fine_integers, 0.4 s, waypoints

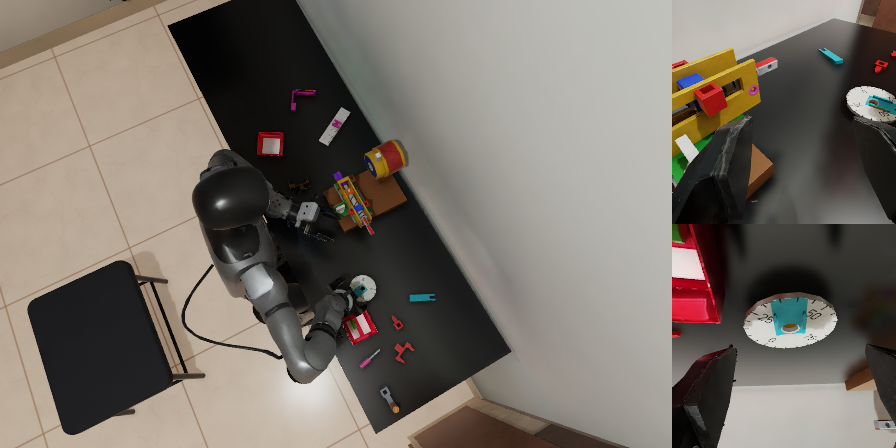R 196 -212 58, 50 14 -86, -18 98 5, 79. L 219 -33 110, 70 -67 -25, -70 -72 0, 60. Camera 87 -322 1257, 12 25 -96, 90 -44 0
19581,-21151,5769,-2160,25953,1339,7861,21912,-3322,10950,20148,-8147,15636,5975

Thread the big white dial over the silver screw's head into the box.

22597,-20803,1445,-3027,25545,864,7971,21850,-3234,10721,20204,-8140,15607,6012
